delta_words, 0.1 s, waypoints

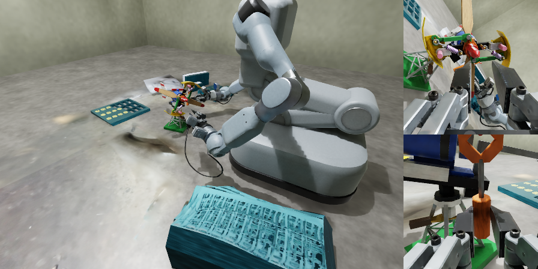R -87 607 1398, -92 6 -38, -38 -4 92, 17. L -50 493 984, -41 -6 91, 47 -87 15, 22. Camera 770, 0 54 84, 100 -1 0

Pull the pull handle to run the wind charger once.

R right 5 down 3 near 1 tipnear 1 tipright 1 close 17 L left 1 down 1 tipright 1 open 1
